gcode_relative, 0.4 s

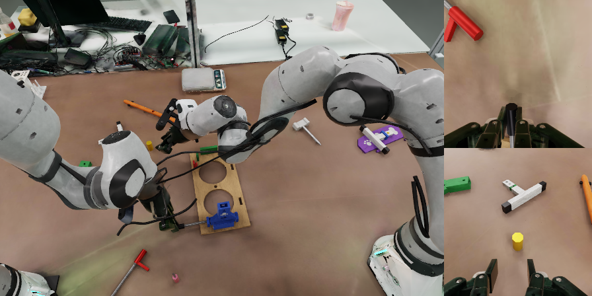R 462 153 67, 29 64 -71, 92 -40 2, 41. L 159 114 32, -23 -26 -94, 96 10 -26, 15. Camera -202 3 857, 62 -6 -79, -10 -99 0

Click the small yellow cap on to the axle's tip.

T1 G91 G1 X0.2 Y0.3 Z0.4 A0.0 B0.0 C0.0 S41.5
T2 G91 G1 X-0.2 Y-0.1 Z-0.3 A0.0 B0.1 C-0.1 S0.0
